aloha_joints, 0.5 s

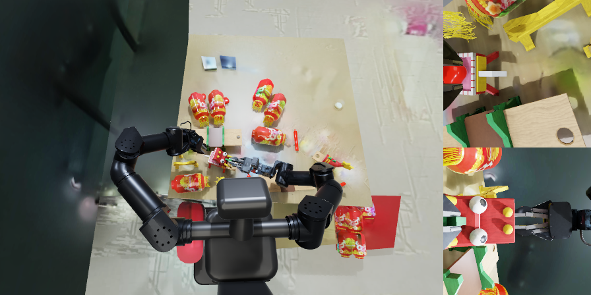R joints -43 -42 109 -82 -47 -40 1, 351 -4 140, 36 92 -17, 93 -36 0, 10. L joints -97 41 -133 -98 -143 -11 40, 414 155 171, -12 -32 -94, 93 -36 1, 21. Camera 32 51 1326, 32 0 -95, -3 -100 -1
[-1.694, 0.724, -2.317, -1.706, -2.501, -0.188, 0.706, 0.20, -0.758, -0.726, 1.900, -1.426, -0.813, -0.697, 0.014, 0.10]

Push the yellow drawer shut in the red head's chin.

[-1.694, 0.724, -2.317, -1.707, -2.500, -0.189, 0.706, 0.20, -1.018, -0.836, 1.962, -1.825, -0.906, -0.163, -0.093, 0.00]
